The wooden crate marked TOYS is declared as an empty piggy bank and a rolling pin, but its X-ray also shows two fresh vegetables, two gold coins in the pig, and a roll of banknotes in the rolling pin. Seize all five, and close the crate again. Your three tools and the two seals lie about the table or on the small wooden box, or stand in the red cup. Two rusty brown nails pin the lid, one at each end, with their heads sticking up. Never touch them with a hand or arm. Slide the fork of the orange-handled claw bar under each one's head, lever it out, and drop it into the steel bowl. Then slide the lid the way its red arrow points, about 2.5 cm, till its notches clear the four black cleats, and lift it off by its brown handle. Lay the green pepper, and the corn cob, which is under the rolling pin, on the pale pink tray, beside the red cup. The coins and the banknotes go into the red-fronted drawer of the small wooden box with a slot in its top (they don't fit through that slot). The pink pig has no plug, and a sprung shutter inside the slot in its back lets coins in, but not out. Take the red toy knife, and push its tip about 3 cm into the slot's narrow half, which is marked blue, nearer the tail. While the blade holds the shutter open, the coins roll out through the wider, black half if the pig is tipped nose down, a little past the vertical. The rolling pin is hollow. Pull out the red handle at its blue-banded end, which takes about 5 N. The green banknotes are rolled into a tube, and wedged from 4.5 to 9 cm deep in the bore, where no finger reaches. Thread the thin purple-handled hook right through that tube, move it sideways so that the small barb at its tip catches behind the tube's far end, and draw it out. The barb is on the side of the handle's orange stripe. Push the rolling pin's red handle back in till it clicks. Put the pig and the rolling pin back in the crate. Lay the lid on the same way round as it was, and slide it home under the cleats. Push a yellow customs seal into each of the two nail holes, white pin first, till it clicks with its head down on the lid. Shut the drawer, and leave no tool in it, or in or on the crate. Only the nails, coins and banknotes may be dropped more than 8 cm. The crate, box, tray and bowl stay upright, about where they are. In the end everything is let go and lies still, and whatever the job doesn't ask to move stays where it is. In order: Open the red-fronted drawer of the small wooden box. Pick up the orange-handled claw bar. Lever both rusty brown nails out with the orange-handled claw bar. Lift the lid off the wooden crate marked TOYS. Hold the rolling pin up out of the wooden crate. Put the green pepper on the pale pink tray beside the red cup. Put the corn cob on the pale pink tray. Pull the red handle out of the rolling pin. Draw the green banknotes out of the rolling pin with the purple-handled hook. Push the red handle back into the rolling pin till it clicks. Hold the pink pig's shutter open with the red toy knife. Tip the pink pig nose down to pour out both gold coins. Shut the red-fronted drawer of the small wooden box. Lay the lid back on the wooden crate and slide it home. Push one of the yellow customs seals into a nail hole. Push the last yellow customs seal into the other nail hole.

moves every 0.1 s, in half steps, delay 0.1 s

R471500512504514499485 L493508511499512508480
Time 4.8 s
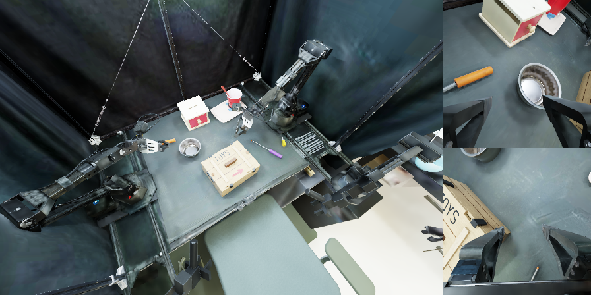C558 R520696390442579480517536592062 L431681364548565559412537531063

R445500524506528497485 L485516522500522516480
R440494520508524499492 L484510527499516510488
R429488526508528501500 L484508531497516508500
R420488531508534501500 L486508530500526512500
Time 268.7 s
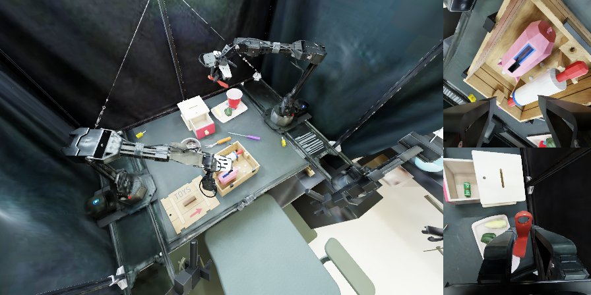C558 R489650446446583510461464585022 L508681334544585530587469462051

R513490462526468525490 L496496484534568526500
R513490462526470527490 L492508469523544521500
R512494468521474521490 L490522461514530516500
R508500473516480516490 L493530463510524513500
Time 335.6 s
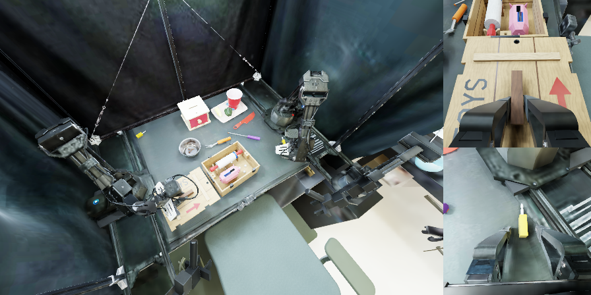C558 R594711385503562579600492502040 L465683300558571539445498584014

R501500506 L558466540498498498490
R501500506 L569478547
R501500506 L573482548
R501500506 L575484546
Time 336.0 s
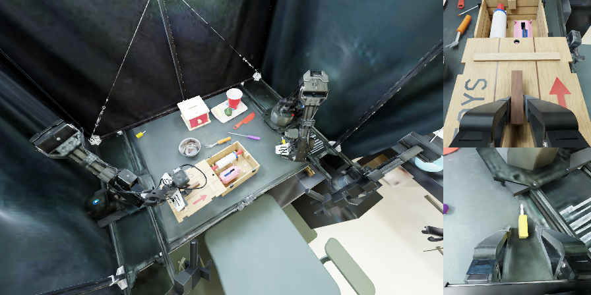C558 R594711385503561579600492502040 L473678307557572540444498583014

R501500506 L577482548
R501500504 L557484530
R501500504 L557482532
L566482535
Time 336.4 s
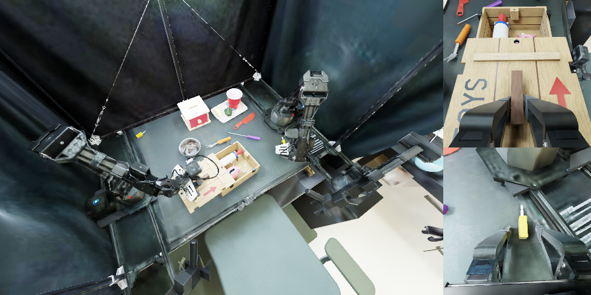C558 R594711386503561579600491502040 L483678315556572540444498583014

L576480550
L555484535
L555482535499500494490
L566480537501502494490
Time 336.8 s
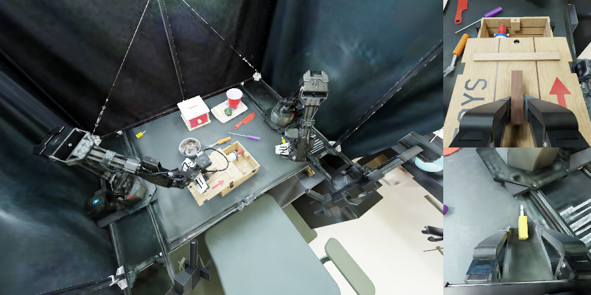C558 R594711386503561579600491502040 L492678322556572540444498583014

L576478550501502494490
L556480537499500494490
L558476536499500494490
L568476539499502494490
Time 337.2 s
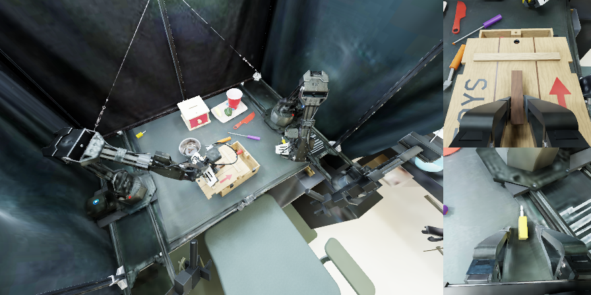C558 R594711386503561579600492502040 L500678329556572540444497583014

L578474552499500492490
L554478541499498492490
L556476539499500492490
L562474538499502492490
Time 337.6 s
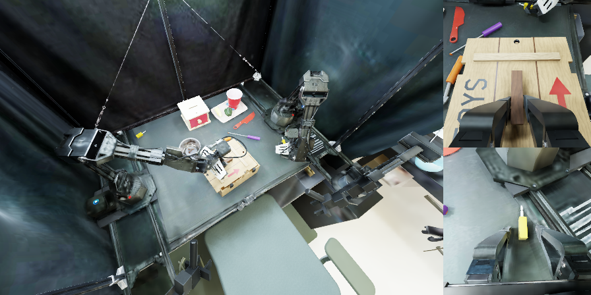C558 R594711386503561579600492502040 L509678336556573540444497583014

L564472541499502492490
L554472537501500492490
L535486521501500492490
L523496509501500492490
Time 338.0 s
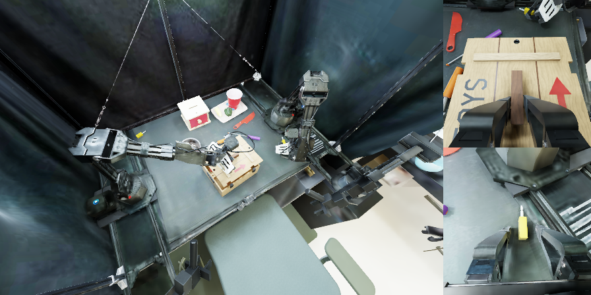C558 R594711386503561579600492502040 L516678342555573540444497583014

L517498504501502492490
L512496502501502494490
L508496501499502494490
L506498503499500494490
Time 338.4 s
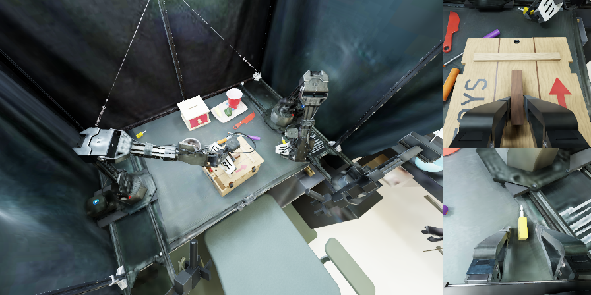C558 R594711386503561579600492502040 L518681342556573540444498583014

L508500503501502494490
L508500503
L508498503
L508494503
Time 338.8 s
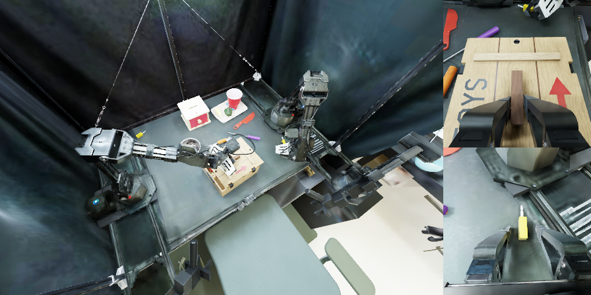C558 R594711386503561579600492502040 L518684342556573540444498583014

L508488503
L508486503
L506484503
L506484503
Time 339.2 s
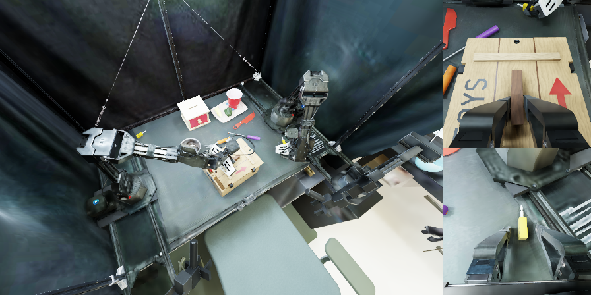C558 R594711386503561579600492502040 L518685342556572540445498583014

L505486503
L505486503
L506486501
L505484503
L505484503
L506486501
L505484503
L505484503
L504486501
L506486501
L506486501
L504486501
L504484501
L506486501
L504486501
L505484503
L505486503
L506484501
L505486503
L506486501
R500500500500500498460 L505486503
R500500500500500498460 L505486503
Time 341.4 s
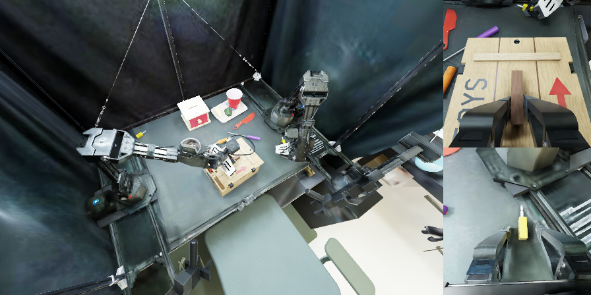C558 R594711386503561579600492502032 L518684342557572540445498583014

R500500500500500500475 L504486501
R500500500500500500489 L504486501
R500500500500500498489 L504484501
R500500500500500498489 L504486501
L504486501
L505486503
L505486503
L505486503
L504486501
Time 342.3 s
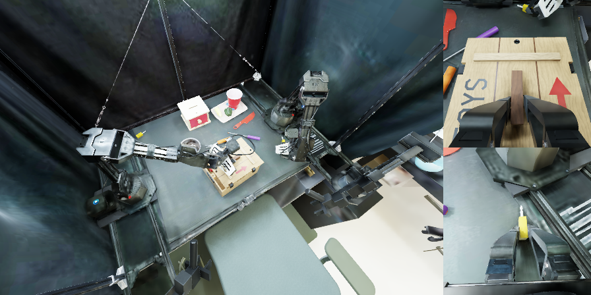C558 R594711386504561579600491502011 L518684342557572540445498583014

L502488502
L504486499
L504488501
R500472498498498502490 L504486499
R499444496 L504486499
R496434503496490501490 L504486499
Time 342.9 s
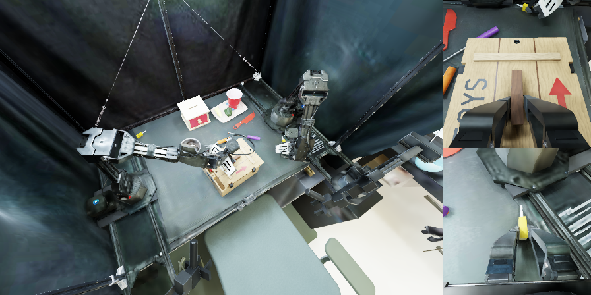C558 R594709386504561579600491502011 L518684342557572540445498583014

R491440511496482501490 L504486499
R485456520496468501490 L504488499
R482468529498458500490 L504488499
R480476531498454500490 L504488501
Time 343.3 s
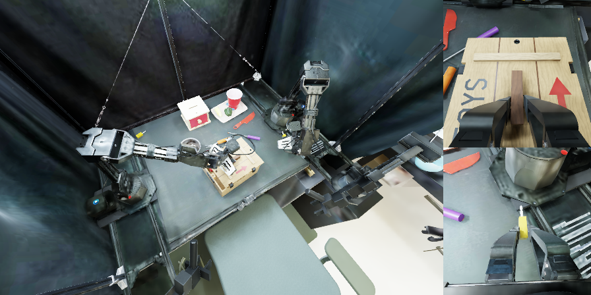C558 R592700389495562578599490514011 L518684342557572540445498583014

R478478529496452501490 L502492500
R477478525496452501490 L502494502
R474476520496452501490 L504494501
R473476512496450501490 L504494499
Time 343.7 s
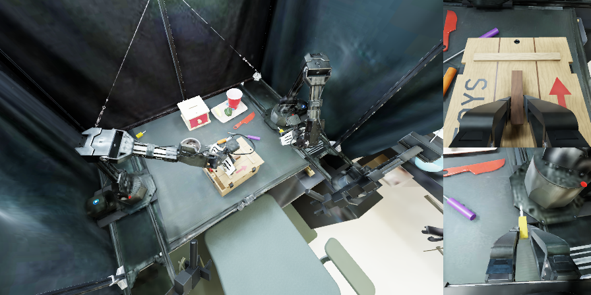C558 R588696394474563573591489541011 L518683342557572540444499583014

R473476510496450501490 L502496500
R472476502496452501490 L502494502
R471476496494452501490 L502496502
R470474488494452501490 L502496500
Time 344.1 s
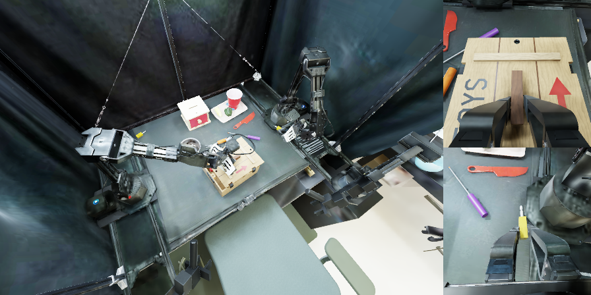C558 R583692396456565562575489565011 L518683342557572540444499583014

R471474482496450501490 L502496502
R471474478496452501490 L502496502
R468472476496452501490 L502494502
R468472476494452501490 L504494499
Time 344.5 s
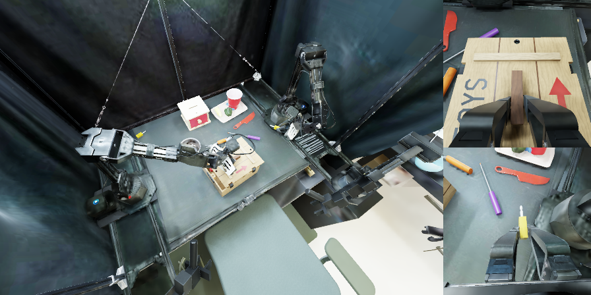C558 R577687394441567546554490584011 L518683342557572540444499583014

R470472476494450501490 L504496499
R472472476496450501490 L502496502
R472472474496452501490 L502496502
R470472474496452503490
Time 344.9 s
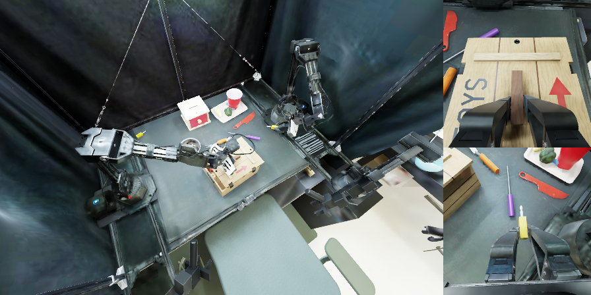C558 R572682391432569526528491596011 L518683342557572540444499583014

R470470474494452503490 L502496500
R470472472494452501490 L502496500
R468472470494452501490 L504496499
R463476467494454501490
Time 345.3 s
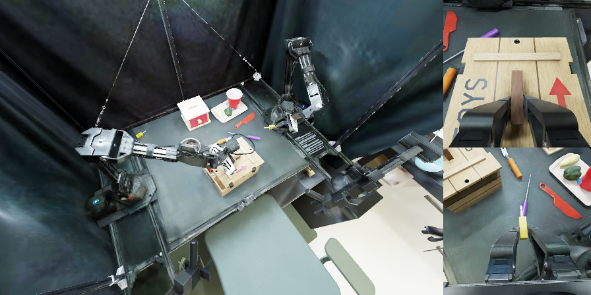C558 R567678387429570503498494600011 L518683342558572539445499583014

R459478463494456503490
R453482456494456503490
R451486452494454501490
R446488445494454501490
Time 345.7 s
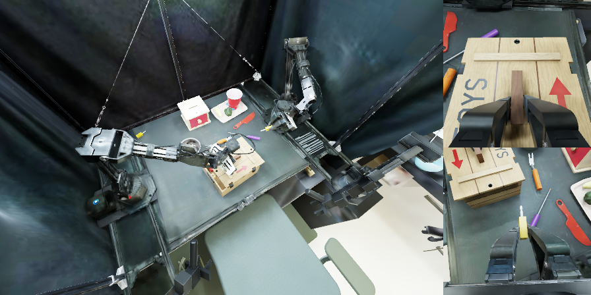C558 R560675381431570482470495595011 L519683342558571539445499583014

R441490442494454501490
R446494443494458499490
R452494446494464499490
R461494449494472499490
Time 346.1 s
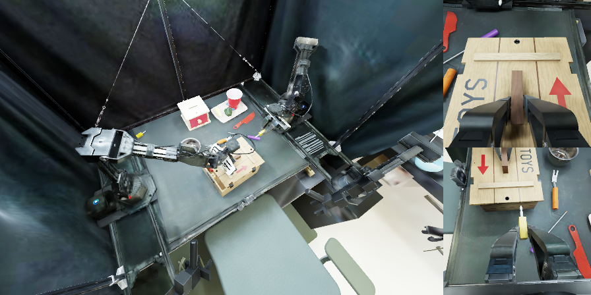C558 R551674374439570463445496584011 L519683342558571539445499583014

R474490459494482499490
R477486463492486499490
R477484465492484501490
R475484467492486501490
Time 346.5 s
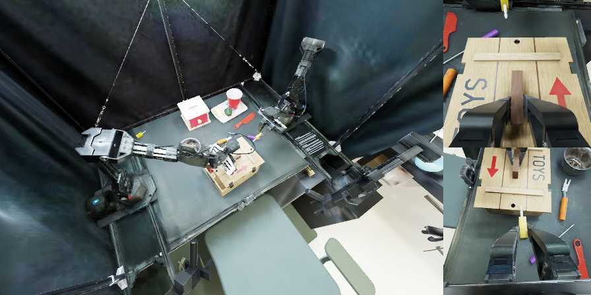C558 R547675369445571456435497576011 L519683342558571540445499583014

R479484469492490499490
R479482469492490499490
R480484471494490501490
R478482471492492501490
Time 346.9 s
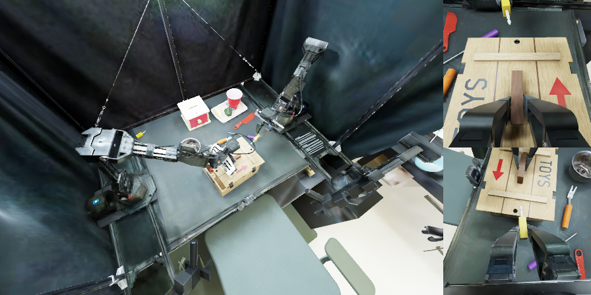C558 R544675367449571451429498571011 L519683342558571540445499583014

R480482471492492501490
R483482476492496501490
R487480480492500501490
R490480483494500503490
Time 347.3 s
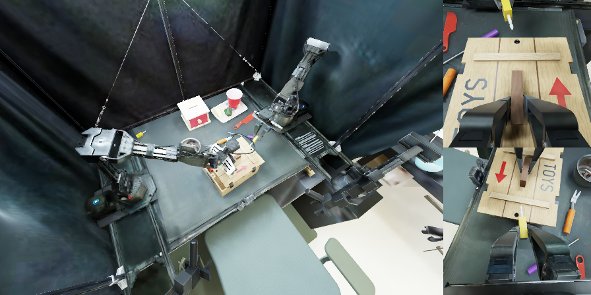C558 R543676365452571449427499568011 L519683342558571540445499583014

R490480483494498503490
R490480483495498505490
R488482484494500503490
R490482485
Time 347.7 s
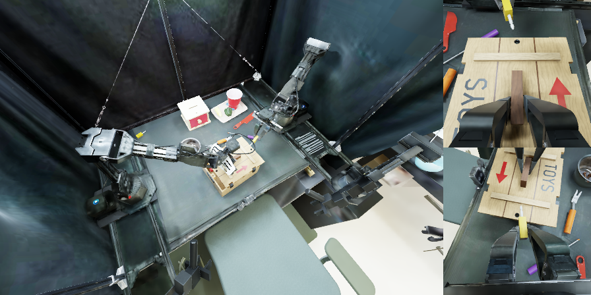C558 R543676365452571449426499567011 L519683342558571540445499583014

R490482485494500503490
R490480485495500505490
R490480485495500505490
R488480486495500505490
